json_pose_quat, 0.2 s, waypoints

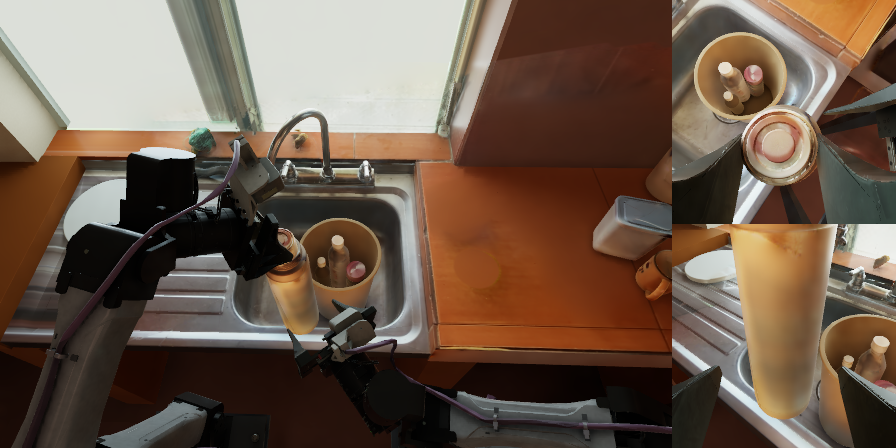R 159 29 227, 80 60 5, 60 -80 -2, 87. L 228 78 357, 45 -73 -52, -82 -57 8, 51. Camera -81 -29 872, 55 4 -83, 4 -100 -2
{"right": {"position": [0.159, 0.029, 0.227], "rotation": [0.235, -0.656, -0.212, -0.686], "gripper": 0.087}, "left": {"position": [0.228, 0.078, 0.357], "rotation": [0.258, 0.780, -0.386, 0.419], "gripper": 0.051}}

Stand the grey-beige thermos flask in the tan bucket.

{"right": {"position": [0.151, 0.023, 0.218], "rotation": [0.232, -0.666, -0.210, -0.677]}, "left": {"gripper": 0.011}}
